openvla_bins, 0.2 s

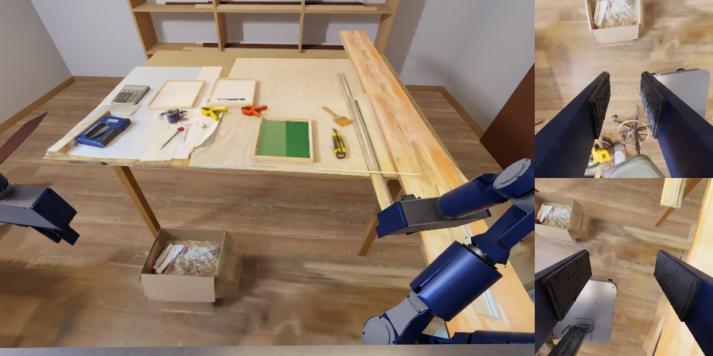R 293 120 588, -3 39 92, 99 -10 8, 60. L -464 135 584, 2 63 77, 99 10 -11, 28. Base. Head 0 46. Camera 640, -1 -71 -70

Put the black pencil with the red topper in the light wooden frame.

128 128 128 128 128 128 173 128 128 128 128 128 128 84 136 128 127 128 128
